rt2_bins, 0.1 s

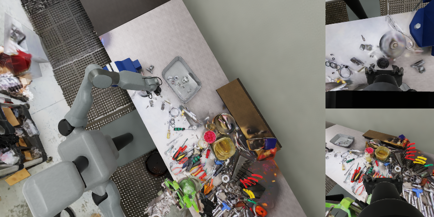R 538 -578 260, 51 26 -82, 48 -88 2, 89. L 563 251 38, 11 -1 -99, 10 100 0, 87. Camera 482 -3 1325, 4 6 -100, 88 -47 0

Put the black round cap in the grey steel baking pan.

0 128 128 128 128 128 128 0 129 128 123 128 128 128 2
